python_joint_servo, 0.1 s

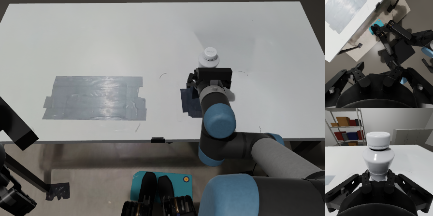R joints -183 -52 103 -206 -87 -1, 781 -139 82, 91 0 -42, 0 -100 0, 48. L joints -203 -113 97 -72 -91 18, 329 252 311, -3 0 -100, -66 -75 2, 85. Camera 207 -3 768, 53 1 -85, 2 -100 0
right.servo_j([-3.189, -0.904, 1.792, -3.594, -1.527, -0.016])
right.gripper.move(0.048)
left.servo_j([-3.550, -1.980, 1.700, -1.263, -1.581, 0.314])
left.gripper.move(0.085)

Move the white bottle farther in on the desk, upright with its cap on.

right.gripper.move(0.068)
